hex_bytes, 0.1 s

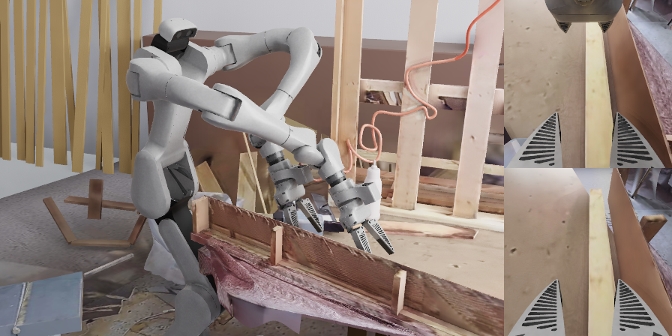R 361 792 1439, 48 79 -38, -63 0 -78, 98. L 173 795 1590, 40 85 -34, -65 0 -76, 96. Base. Camera 877, 0 34 94, 100 0 0

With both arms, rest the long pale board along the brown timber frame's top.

7988328427F47E48012D380C7FD8128058087FF311800800800
